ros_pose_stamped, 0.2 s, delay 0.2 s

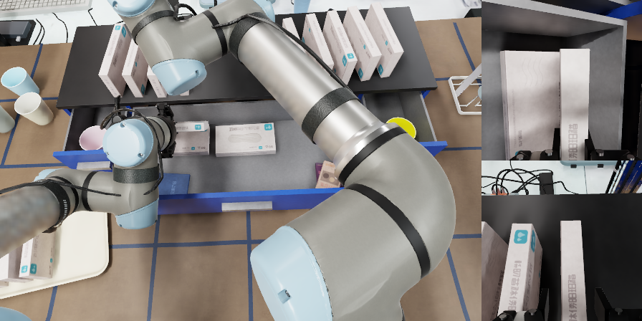R 752 149 237, 50 0 -87, -1 -100 0, 45. L 597 185 108, 57 1 -82, 82 0 57, 21. Camera 177 -20 808, 41 4 -91, -2 -100 -5
right_pose: {position: {x: 0.7518, y: 0.1487, z: 0.2372}, orientation: {x: -0.966, y: 0.004, z: -0.258, w: 0.001}}
right_gripper: {position: 0.0451}
left_pose: {position: {x: 0.5971, y: 0.1850, z: 0.1083}, orientation: {x: 0.674, y: 0.674, z: 0.215, w: 0.211}}
left_gripper: {position: 0.0208}

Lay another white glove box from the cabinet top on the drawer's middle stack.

right_pose: {position: {x: 0.7518, y: 0.1477, z: 0.2266}, orientation: {x: -0.966, y: 0.003, z: -0.258, w: 0.002}}
right_gripper: {position: 0.0098}
left_pose: {position: {x: 0.5992, y: 0.1849, z: 0.1057}, orientation: {x: 0.674, y: 0.675, z: 0.215, w: 0.211}}
left_gripper: {position: 0.0549}
